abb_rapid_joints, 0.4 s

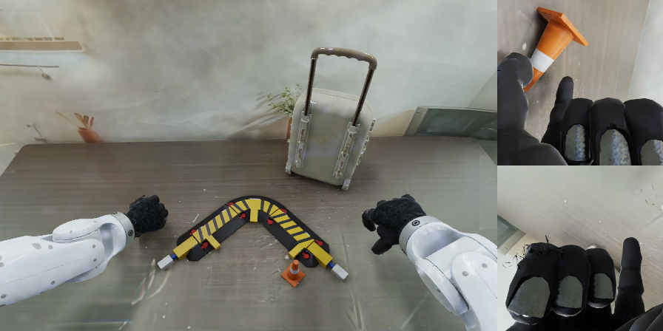R joints -109 -54 89 -121 -82 -6 37, 392 -287 108, -2 23 -97, -99 14 5, 39, tips 0 -137 201, 2 -181 194, 3 -134 103, 12 -132 88, 23 -131 82. L joints 41 -31 2 -90 88 7 -6, 491 280 36, 30 46 -84, 83 -55 0, 36, tips -38 139 188, -33 177 183, -32 128 99, -19 132 92, -5 139 85. Camera 79 -11 700, 67 2 -74, 0 -100 -2
T_ROB_R: MoveAbsJ [-108.8,-54.0,89.3,-121.1,-82.1,-6.3,37.5], vmax, fine, tool0;
T_ROB_R: g_MoveTo 39.2;
T_ROB_R: Set_thumb [-0.4,-136.7,201.3];
T_ROB_R: Set_index [2.4,-180.8,194.3];
T_ROB_R: Set_middle [2.6,-133.7,102.7];
T_ROB_R: Set_ring [11.6,-132.5,88.3];
T_ROB_R: Set_little [22.6,-130.6,82.4];
T_ROB_L: MoveAbsJ [40.5,-30.9,2.3,-90.3,87.5,7.0,-6.0], vmax, fine, tool0;
T_ROB_L: g_MoveTo 36.3;
T_ROB_L: Set_thumb [-38.3,138.5,188.2];
T_ROB_L: Set_index [-32.6,177.4,182.8];
T_ROB_L: Set_middle [-32.0,128.3,98.9];
T_ROB_L: Set_ring [-19.4,132.3,91.8];
T_ROB_L: Set_little [-4.9,138.7,85.2];

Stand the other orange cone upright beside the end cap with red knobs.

T_ROB_R: g_MoveTo 41.8;
T_ROB_R: Set_thumb [0.4,-136.9,201.2];
T_ROB_R: Set_index [2.6,-180.5,194.1];
T_ROB_L: MoveAbsJ [41.5,-32.7,2.7,-87.3,87.8,8.1,-5.0], vmax, fine, tool0;
T_ROB_L: g_MoveTo 38.7;
T_ROB_L: Set_thumb [-38.0,138.6,188.2];
T_ROB_L: Set_index [-32.4,177.1,182.7];
T_ROB_L: Set_little [-4.9,138.7,85.3];
